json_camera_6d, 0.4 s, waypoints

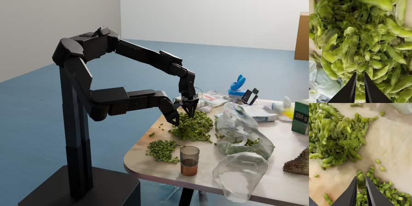R 111 101 1772, 45 72 53, 24 48 -84, 15. L 204 69 1970, 19 97 15, -64 0 77, 13. Camera 818, 0 -94 -34
{"right": {"position": [0.111, 0.101, 1.772], "rotation": [0.860, -0.509, -0.045, 0.239, 0.479, -0.845], "gripper": 0.015}, "left": {"position": [0.204, 0.069, 1.970], "rotation": [-0.748, 0.240, -0.619, -0.637, 0.003, 0.771], "gripper": 0.013}}

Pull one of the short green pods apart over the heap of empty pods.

{"right": {"position": [0.113, 0.100, 1.773], "rotation": [0.860, -0.509, -0.042, 0.240, 0.477, -0.846], "gripper": 0.013}, "left": {"position": [0.203, 0.070, 1.971], "rotation": [-0.752, 0.252, -0.609, -0.631, -0.007, 0.776], "gripper": 0.012}}
